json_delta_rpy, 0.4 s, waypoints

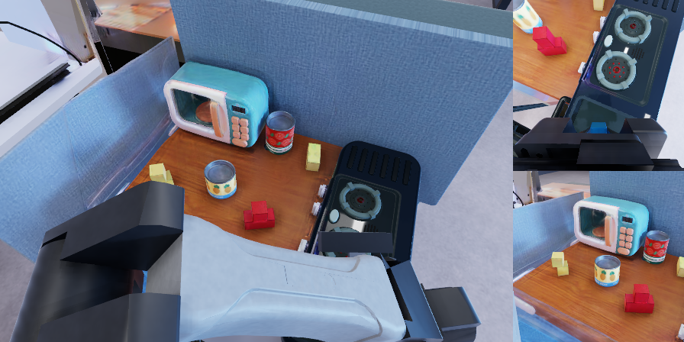R 177 -235 45, 44 19 -88, 37 -93 -1, 25. Camera 11 -168 592, 57 24 -79, 39 -92 0

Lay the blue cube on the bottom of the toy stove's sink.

{"arm": {"position": {"x": -0.2, "y": -2.3, "z": 0.9}, "rotation": {"roll": -0.3, "pitch": -0.8, "yaw": 0.2}, "grip": 0.20}}
